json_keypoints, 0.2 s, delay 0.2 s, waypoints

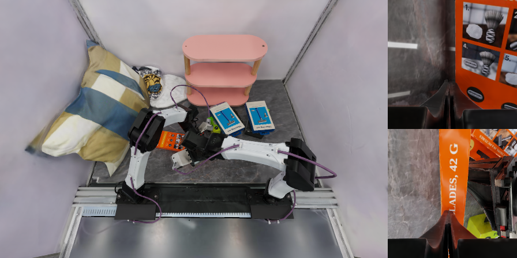R 182 21 118, 23 36 -90, 84 39 37, 0. L 238 32 14, -44 -50 -75, -74 -27 61, 0. Camera -113 17 855, 50 3 -87, 1 -100 -3
{"right": {"points": [154.3, -21.8, 226.8, 173.8, 17.3, 114.6, 190.6, 25.2, 122.1]}, "left": {"points": [290.4, 92.0, 104.2, 230.8, 29.1, 20.6, 245.6, 34.5, 8.4]}}

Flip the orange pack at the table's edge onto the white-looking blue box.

{"right": {"points": [161.1, -14.2, 217.9, 175.8, 25.5, 105.2, 192.7, 33.8, 112.1]}, "left": {"points": [284.2, 90.6, 103.3, 219.8, 28.7, 22.6, 234.0, 34.0, 9.6]}}
